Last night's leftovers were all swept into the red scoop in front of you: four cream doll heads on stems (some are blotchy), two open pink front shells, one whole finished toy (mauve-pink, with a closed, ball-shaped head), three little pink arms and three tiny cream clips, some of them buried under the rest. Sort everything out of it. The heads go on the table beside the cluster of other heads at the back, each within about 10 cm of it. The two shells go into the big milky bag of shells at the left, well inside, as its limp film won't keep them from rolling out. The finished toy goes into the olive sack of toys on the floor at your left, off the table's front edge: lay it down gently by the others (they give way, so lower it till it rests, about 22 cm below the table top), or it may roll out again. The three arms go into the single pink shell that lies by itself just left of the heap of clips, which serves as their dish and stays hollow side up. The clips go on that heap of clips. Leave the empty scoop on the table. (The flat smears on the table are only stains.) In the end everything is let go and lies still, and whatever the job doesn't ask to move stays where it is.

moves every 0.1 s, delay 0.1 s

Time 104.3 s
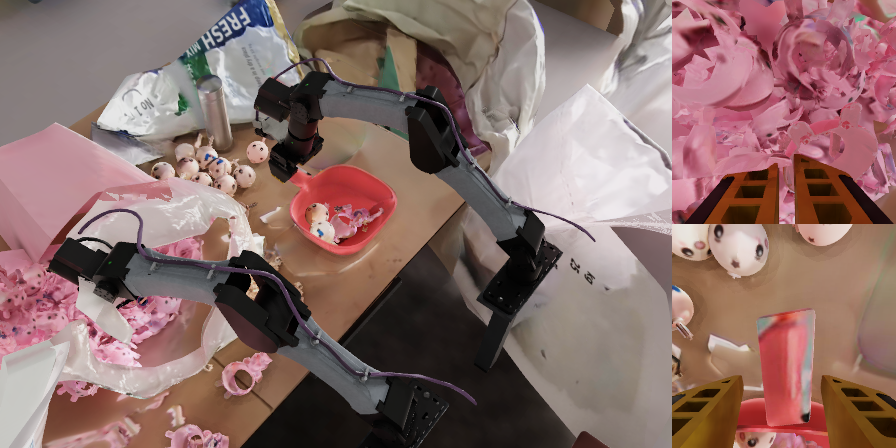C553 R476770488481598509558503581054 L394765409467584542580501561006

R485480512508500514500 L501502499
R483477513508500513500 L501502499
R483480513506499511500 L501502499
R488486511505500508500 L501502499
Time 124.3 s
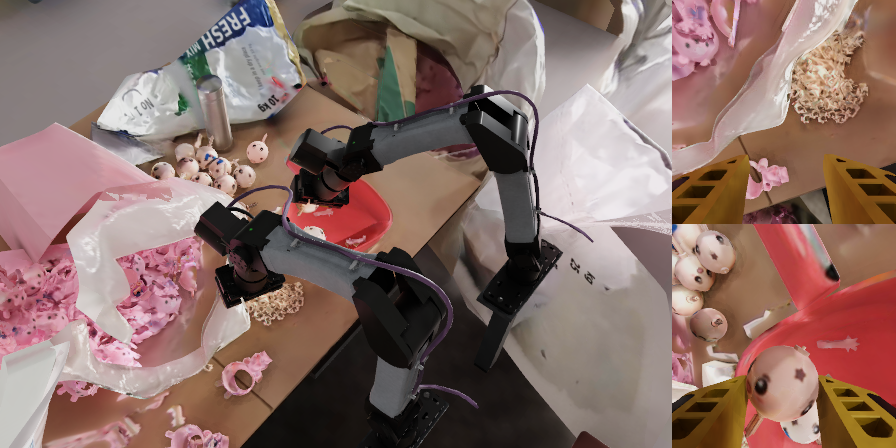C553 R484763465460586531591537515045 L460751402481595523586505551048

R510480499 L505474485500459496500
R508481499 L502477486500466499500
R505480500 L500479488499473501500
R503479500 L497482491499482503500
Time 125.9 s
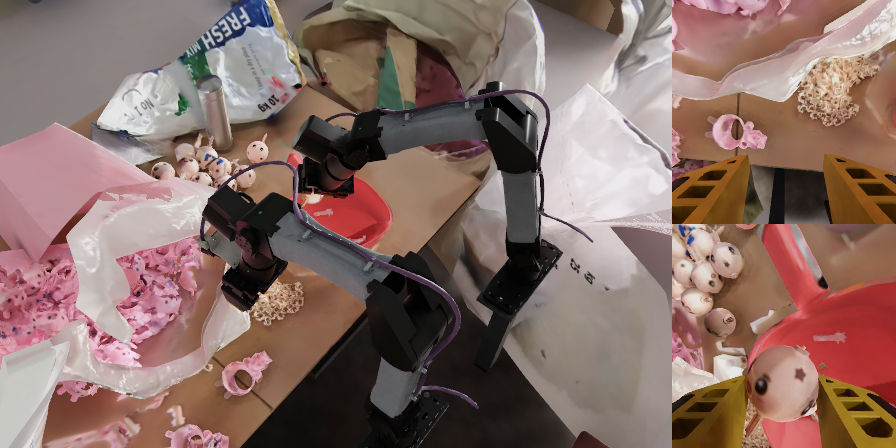C553 R487756465461587531592536515045 L462743398478597513553501585048

R500503501
R500502501
R497488506499498500490
R494473511497496501490
R489450519495493503490
R487437521492489504490
R486440524489485502490
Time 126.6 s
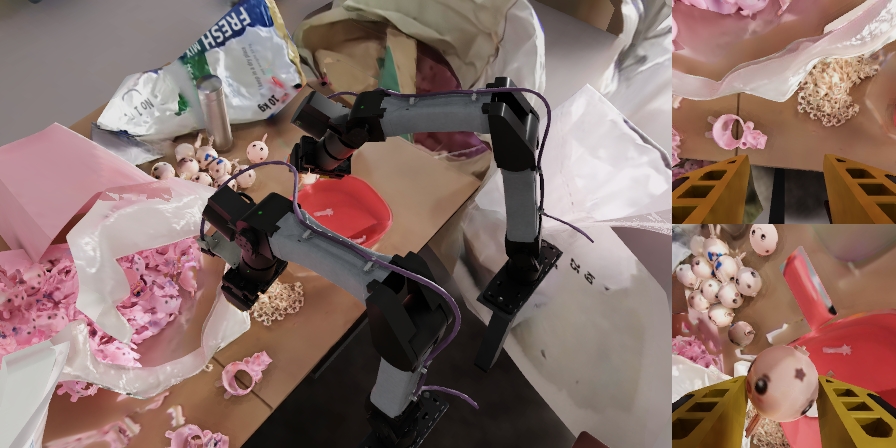C553 R484743472456584531590542516045 L462743398478597513553501585048

R487451525487483499490
R482476532487481499490
R479495537488480501490
R475522540490478505490
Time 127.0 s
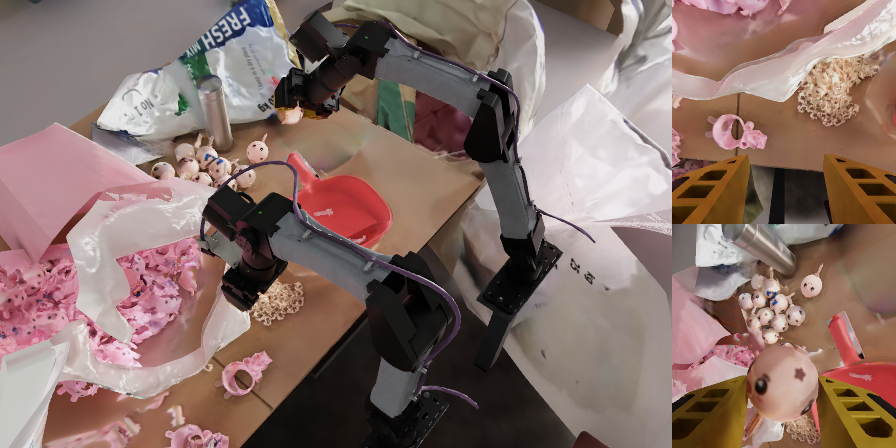C553 R476720489444580523583552522045 L462743398478597513553501585048

R471536542492477510490
R473558527490478508490
R469564518490479508490
R470570506489481506490
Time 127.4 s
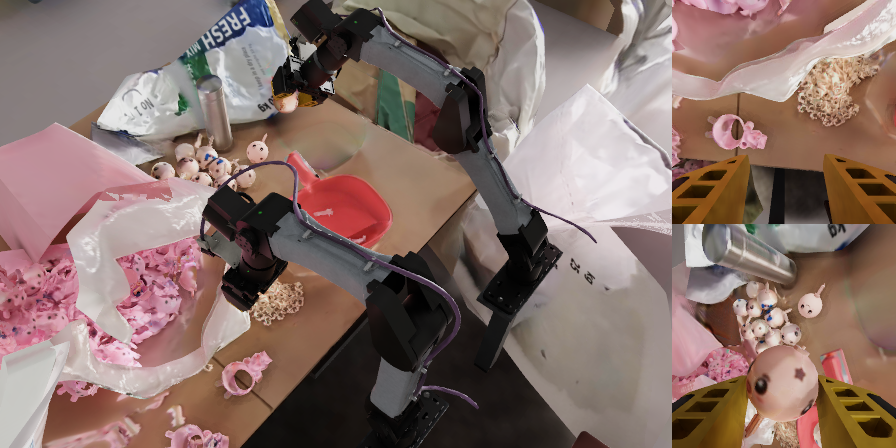C553 R473732506441580509579555527045 L462743398478597513553501585048

R474578501487483503490
R478576497489485504490
R483570498491488505490
R486559499495491507490
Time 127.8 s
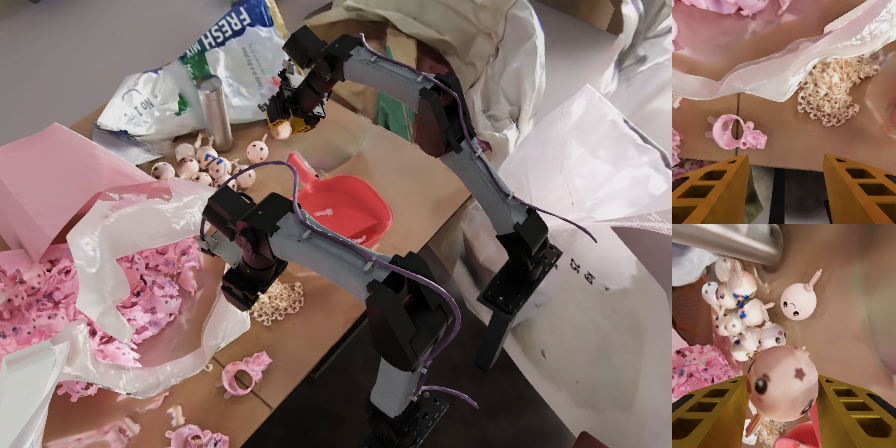C553 R468756507442581493577557530045 L462743398478597513553501585048

R485553500497493508490
R486545498498494508490
R486540497498495507490
R488533497498496506490
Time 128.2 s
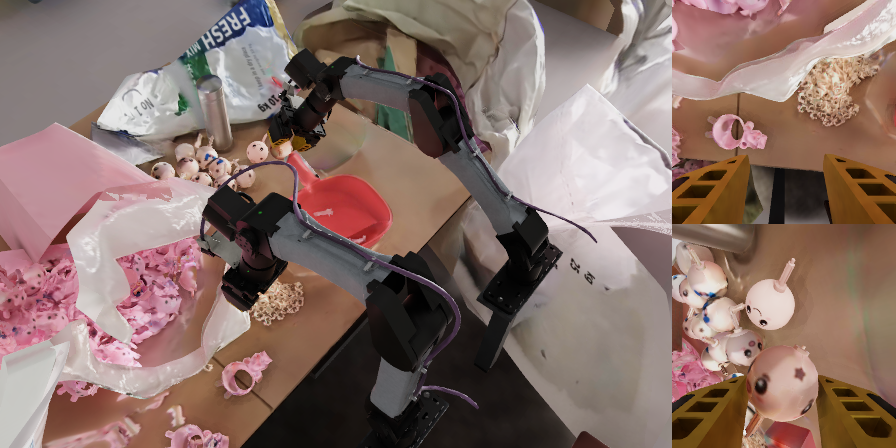C553 R468770508442580489575559531045 L462743398478597513553501585048

R489528497499496506490
R491522495498496505490
R493519494497496504490
R493515494497496504490
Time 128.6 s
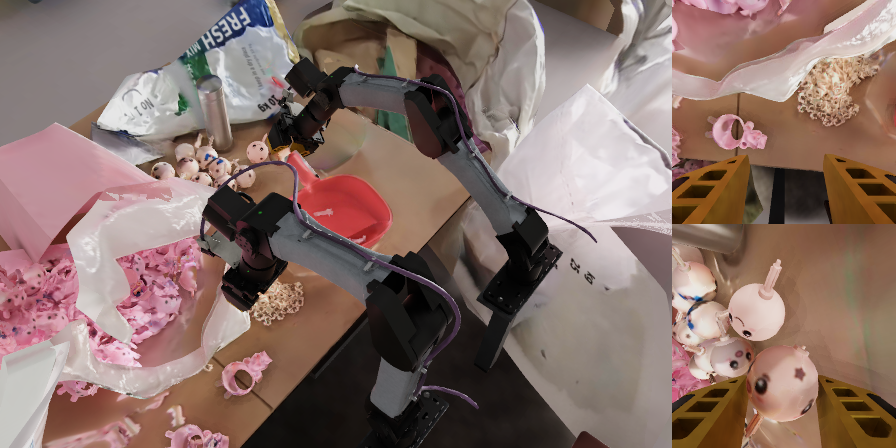C553 R466775509440579490574560532045 L462743398478597513553501585048

R494515493496496503490
R495516492496496503490
R495516492496496503490
R496514493496497502490
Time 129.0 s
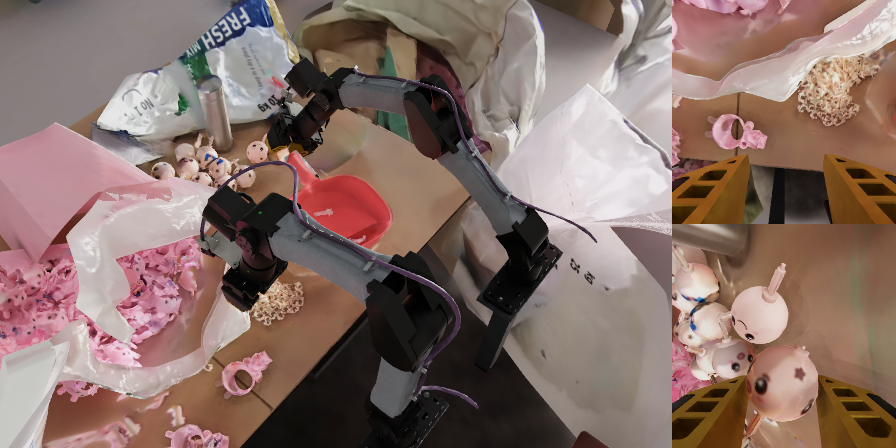C553 R466776509439578489572561533045 L462744398478597513553501585048

R497509495497498501490
R498502497
R499500498
hold
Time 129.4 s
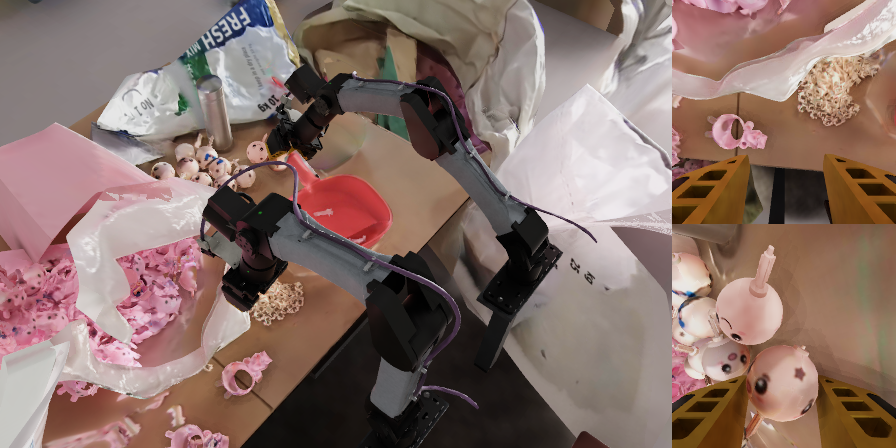C553 R465779507438577486571563532044 L462744398478597513553501585048

hold
hold
R500500499501500500514
R500500499501500500512
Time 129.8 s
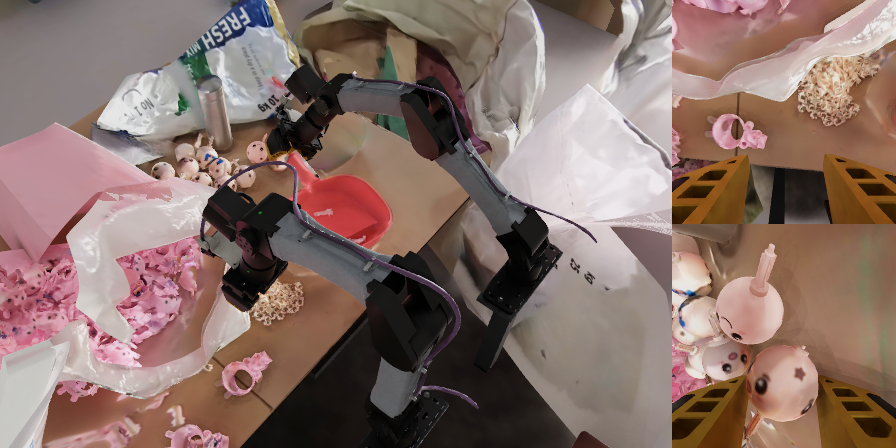C553 R465779507438577485571563532045 L462744398478597513553501585048

R500500500501500500511
hold
R500497501
R500497501
R500497501
R500498501
R507484502
R513469503
R519454499502497499500
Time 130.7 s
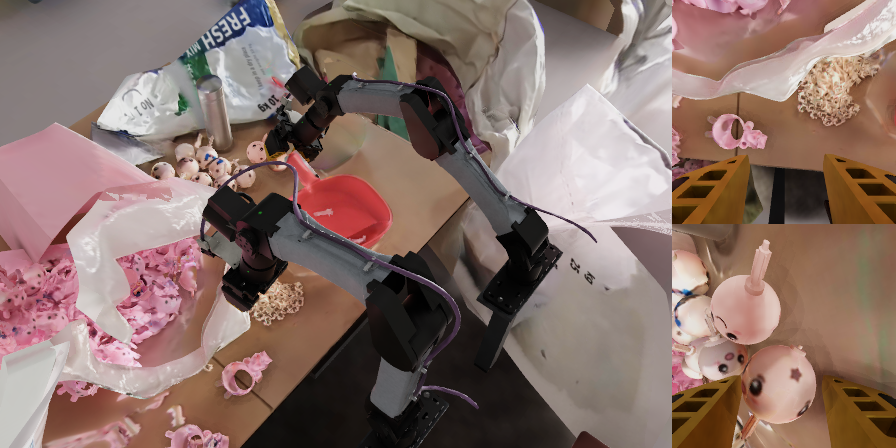C553 R465780507438577485570563532056 L462744398478597513553501585048

R526438497503495499500
R528431484508484499500
R527432472512475498500
R526441459514467497500
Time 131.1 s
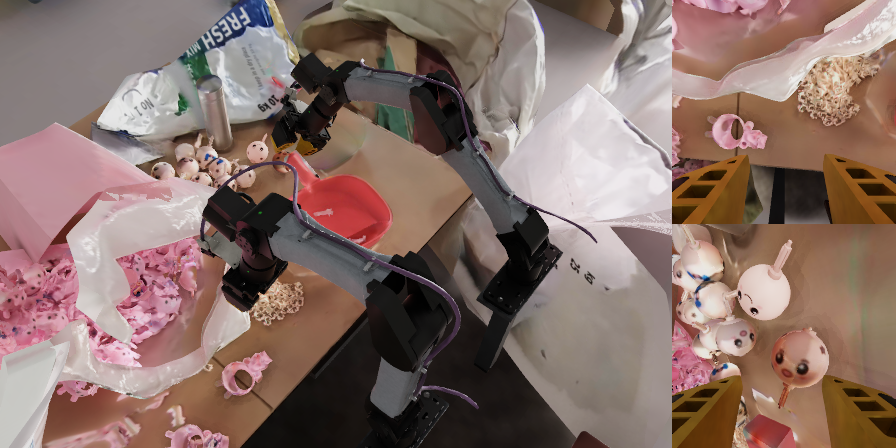C553 R471770506441579484569560541056 L462744398478597513553501585048

R527449452515464496500
R528459444514461497500
R528465439514459498500
R531475437513458499500
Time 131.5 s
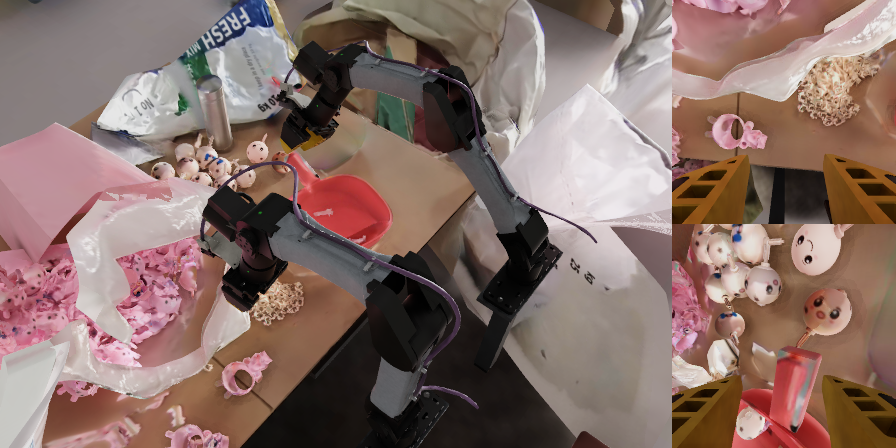C553 R477759496448582477550551570056 L462744398478597513553501585048

R534484437512458498500
R535492439511458499505
R534495441510458500505
R532497444508460502500
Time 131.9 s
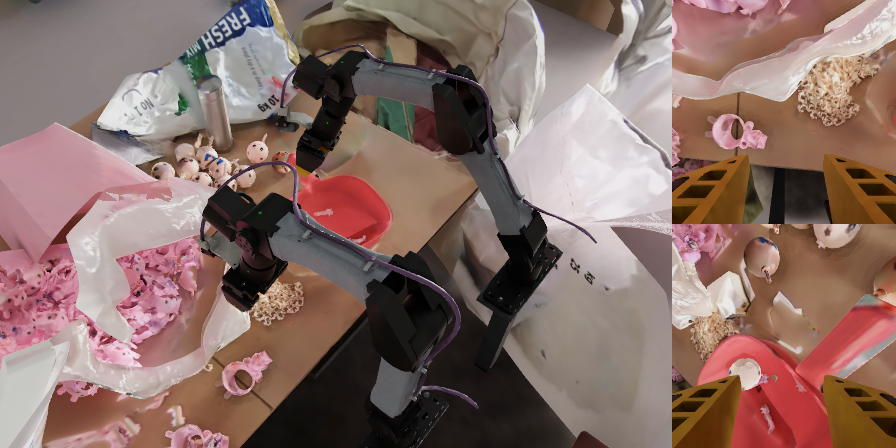C553 R484758479459585467517542589059 L462744398478597513553501585048

R530498448507462503500
R525496459506469503500
R520493469504476502500
R515488481503485502500
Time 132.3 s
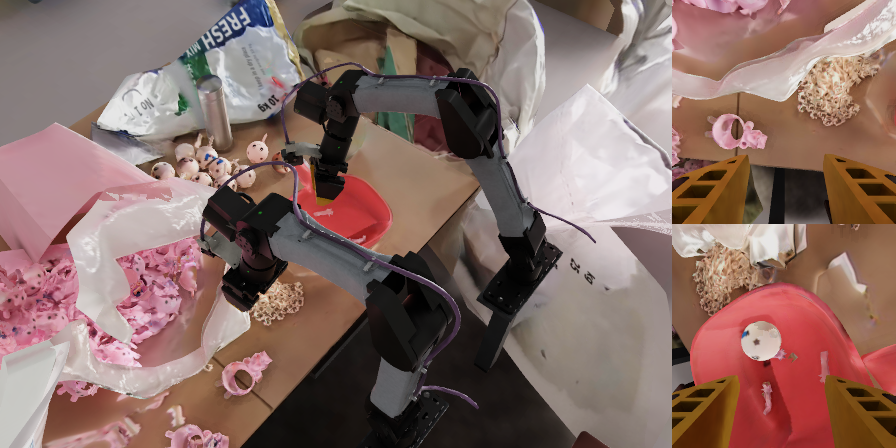C553 R490762465470587460483536592060 L462744398478597513553501585048

R513486488501492500500
R512485490501496499500
R510484491
R510484491
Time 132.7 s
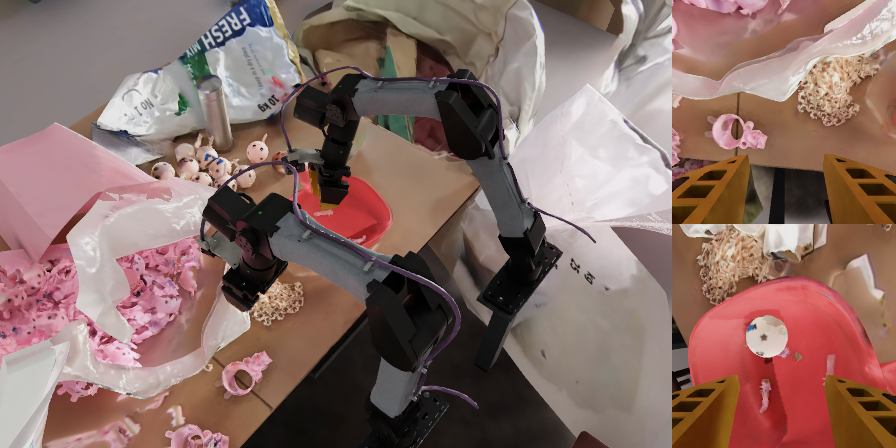C553 R491763463472587459474534591060 L462744398478597513553501585048

R510484491
R510487491
R509493493498499497500
R507499496498500497500
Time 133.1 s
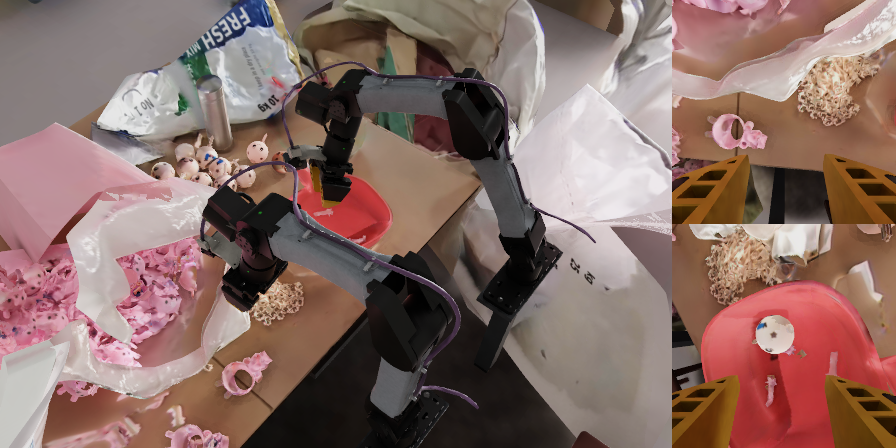C553 R492758462471587460473532591060 L462744398478597513553501585048

R504503498498500497500
R501503500
R500502500
R498502501
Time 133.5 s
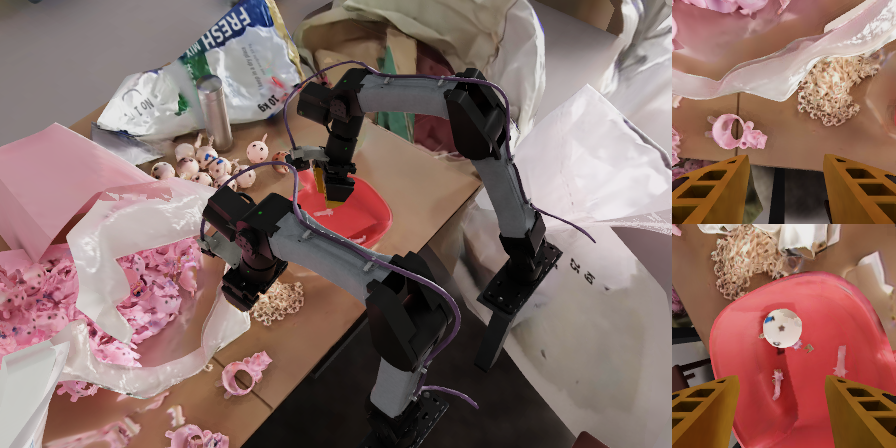C553 R494758461474587459473534590060 L462744398478597513553501585048

R498502501
R498502501
R498502501
R498502501
R498502501
R498502501
R498502501
R493516493
R489530485
R484545478
R481554475
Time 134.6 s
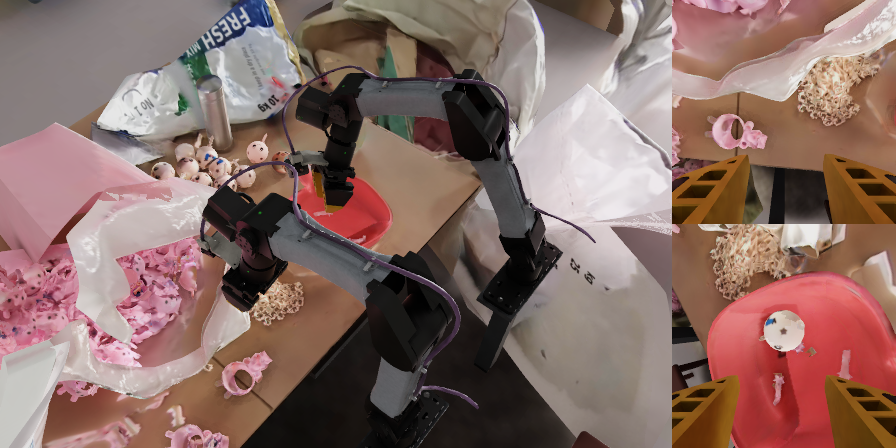C553 R494762458475587458472535589060 L462744398478597513553501585048

R480547482501503502500
R481536489501504503500
R482525496502504504500
R484520498502504504500
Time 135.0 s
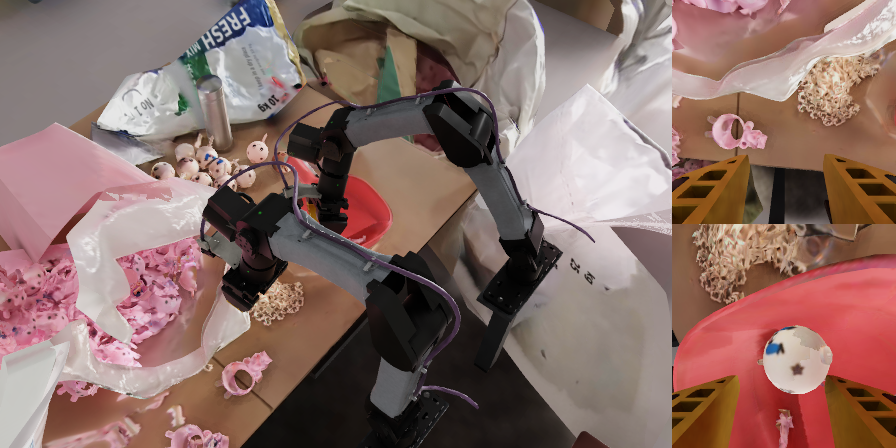C553 R491775450477587457471537589060 L462744398478597513553501585048

R490516498501503503500
R494513499501503501500
R496510500
R496508500
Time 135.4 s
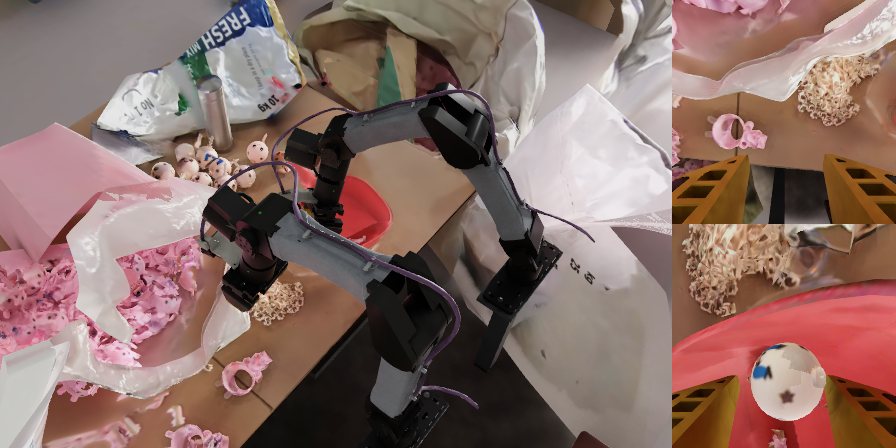C553 R488777450475587458471535589060 L462744398478597513553501585048

R498508500501502500460
R498509500501502500460
R499508500500502500460
R499507500501501500460
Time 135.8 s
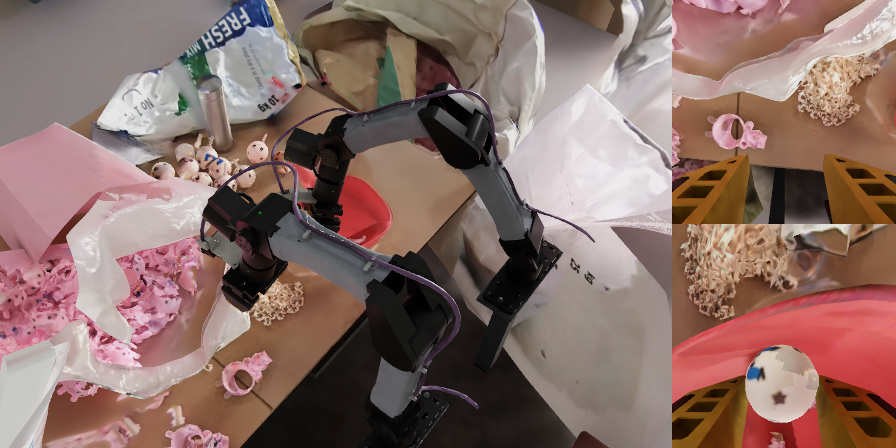C553 R488778450474587458472535590044 L462744398478597513553501585048

R499507500501500500460
R500507500
R500507500
R500507500
R500507500
R500507500
R499507500
R500507500
R500507500
R500507500
R500507500
R500507500
R500507500
R500507500
R500495500
R500484500
R500465500
R500445501
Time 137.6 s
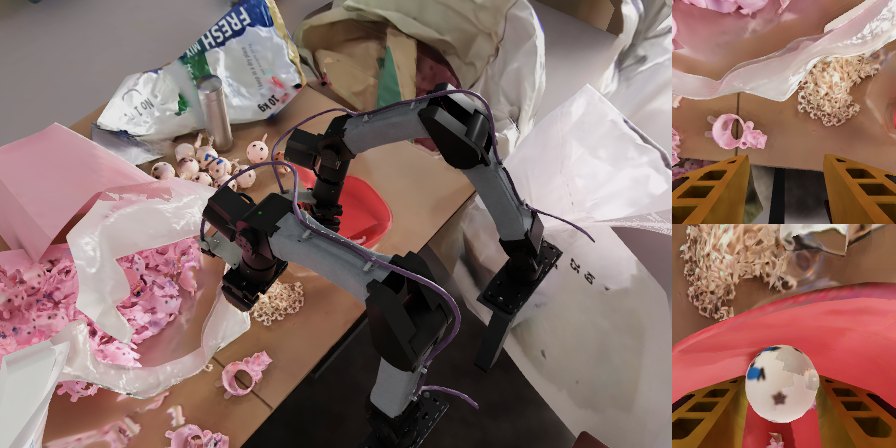C553 R488777450474587458473535590044 L462744398478597513553501585048

R498426503502505500490
R498413505503509499490
R496404511505520496490
R495400516507529493490
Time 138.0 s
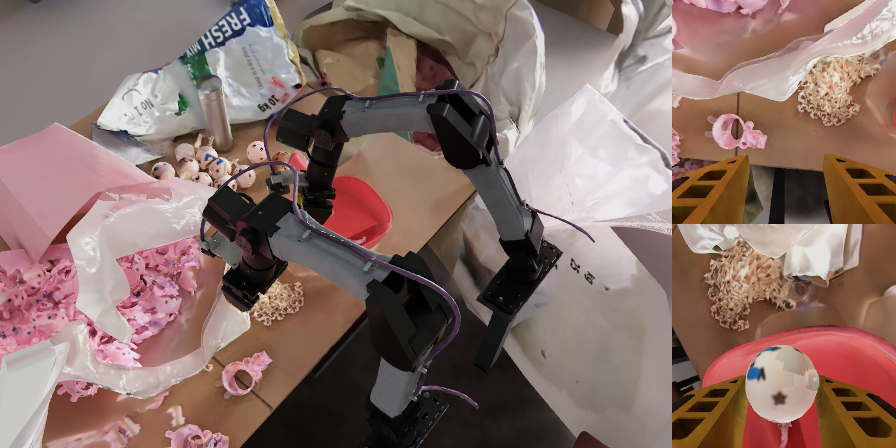C553 R483763452471588462478533592044 L462744398478597513553501585048

R494406521508536494490
R495419524507540495490
R489450534505542499490
R481474543503544504490
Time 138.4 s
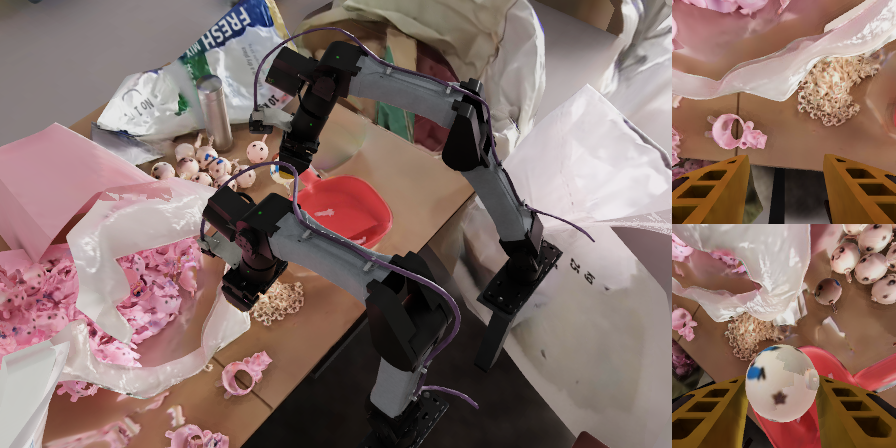C553 R474730459456588482506523597044 L462744398478597513553501585048

R474497551503545507490
R461500558505546513490
R458519557504545511490
R461539552502544506490
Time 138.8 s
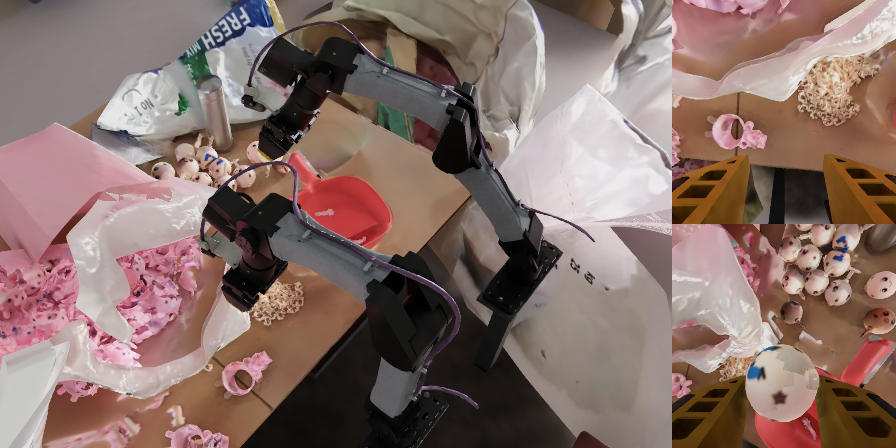C553 R467730470450587502543522587044 L462744398478597513553501585048

R472558541500542500490
R481567532500540496490
R487560522502534497490
R489553517503529499490
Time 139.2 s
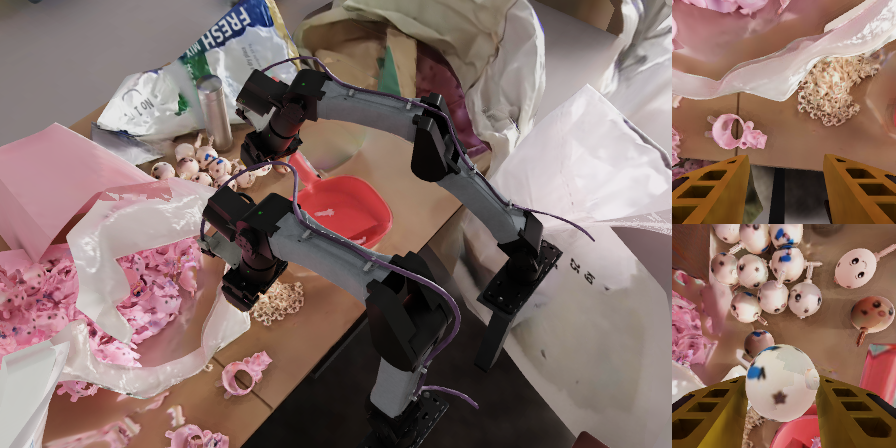C553 R459753479461590518574519564044 L462744398478597513553501585048

R492546515504520502490
R492541515505513504490
R492531515505508505490
R489519514506505507490
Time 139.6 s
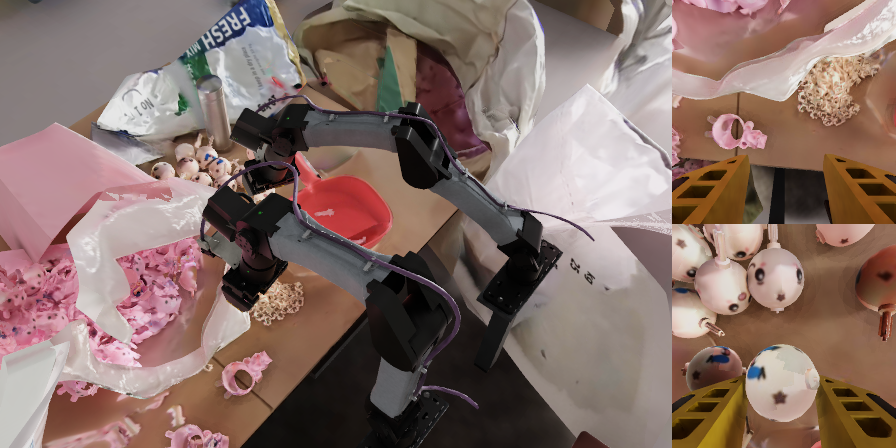C553 R460773480470593523585515550044 L462744398478597513553501585048

R488510513506504507490
R491512511505503506490
R494509508503502504490
R496506506502501503490
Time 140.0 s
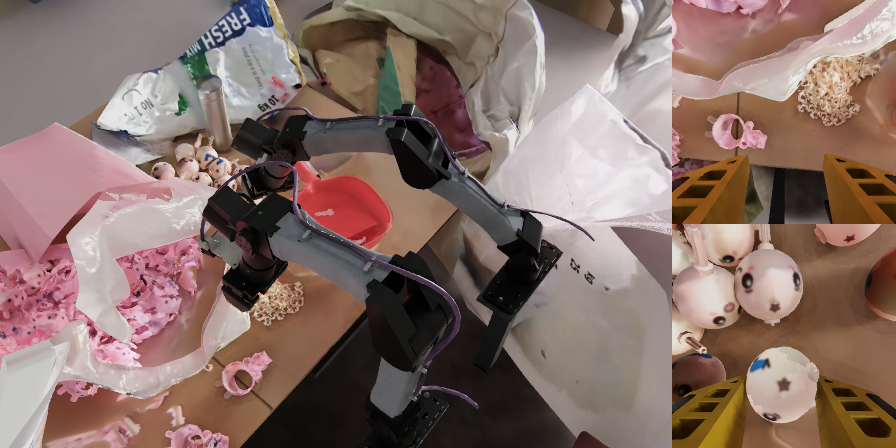C553 R458778482467590528586516548044 L462744398478597513553501585048

R497503504
R498502504
R498502504
R499502504
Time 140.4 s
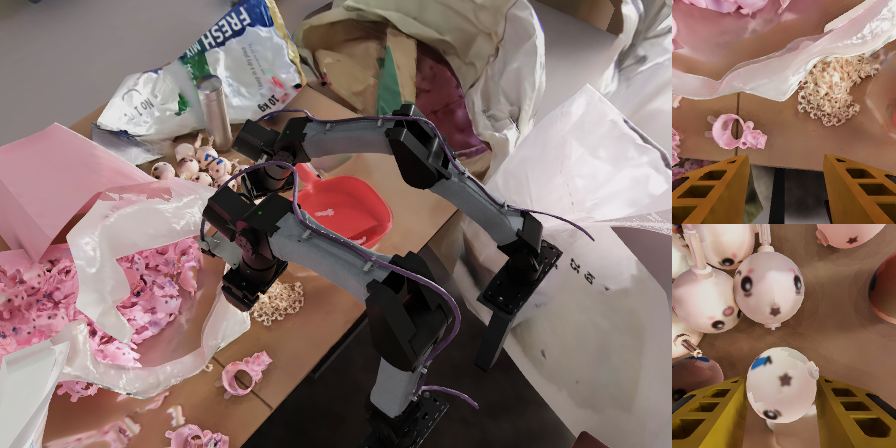C553 R457778482466590528586517548043 L462744398478597513553501585048

R499502504
R499502503
R499502503
R499502503
R500502503
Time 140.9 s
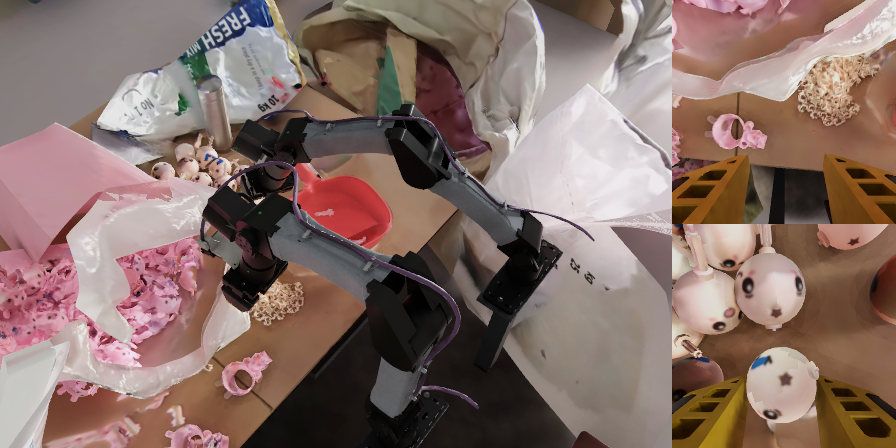C553 R457778482466589528586518548043 L462744398478597513553501585048

R500502503
R500502503
R500502503
R500502503
R500502502
R501502502
R501502502500501499514
R501502502500501499512
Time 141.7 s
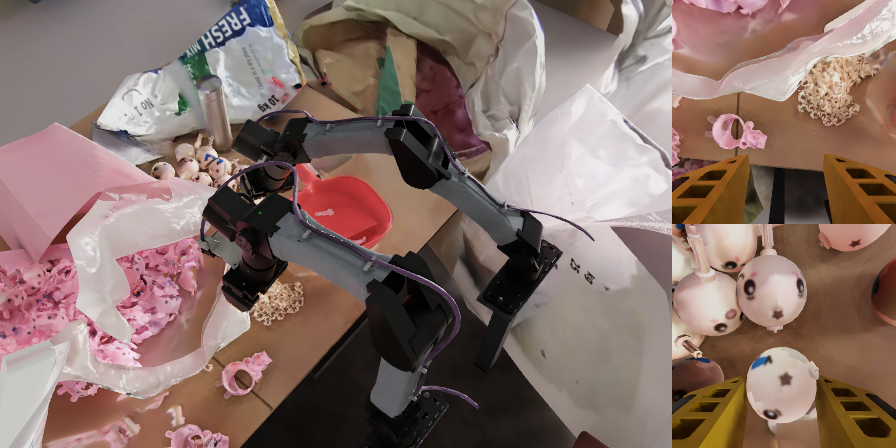C553 R457778482465589529586518548044 L462744398478597513553501585048

R501502502500501499511
R501498502
R500493501
R499492501
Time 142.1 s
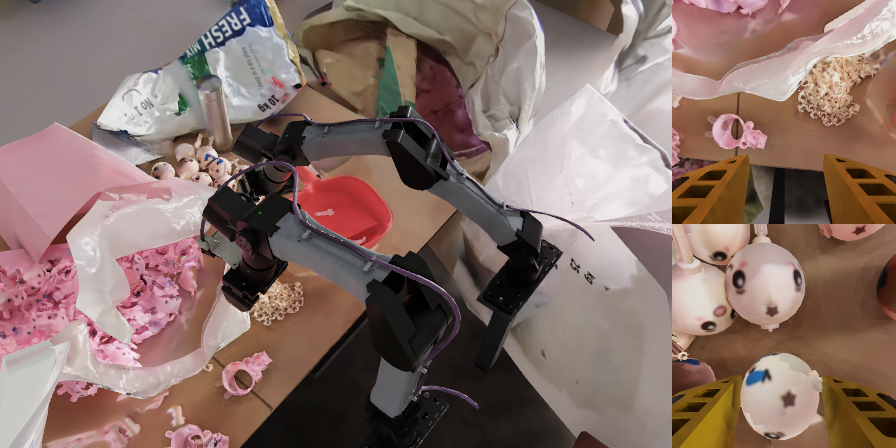C553 R457781482466590528586517548055 L462744398478597513553501585048

R499492501
R500492501
R503478498
R506463495
R512446494501499500500
R516428493502497501500
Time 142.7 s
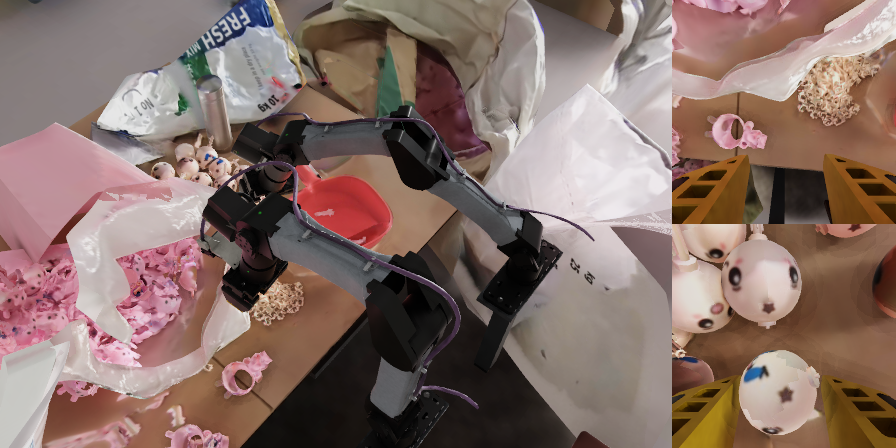C553 R458780482468591528587516547055 L462744398478597513553501585048

R525410496502490501500 L507504512499505500500
R533399500503483501500 L515508524497510500500
R550410503503477500500 L527514543495517500495
R565428507502473498500 L532517554493521500495
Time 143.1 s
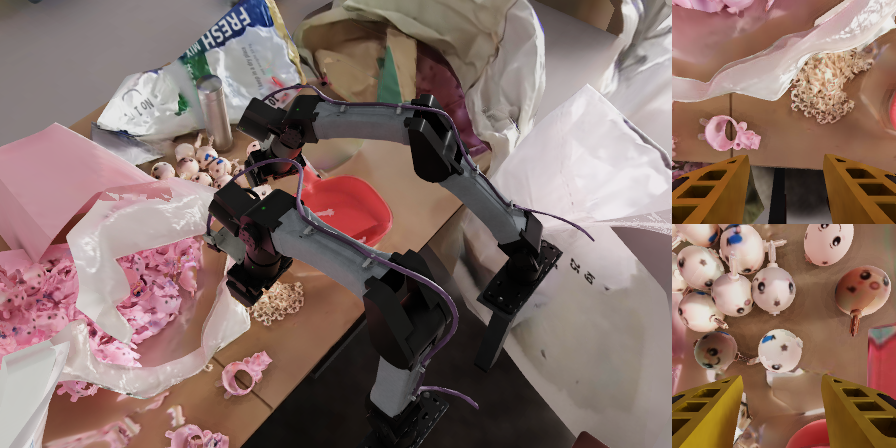C553 R464760481466590527583515554055 L466745403481597513559501581047

R581454510501472496500 L533517560494522502493
R583471508501470495500 L529513562495522503500
R581481504501469496500 L527508564497521505494
R577479502501467498500 L526507566498522505500
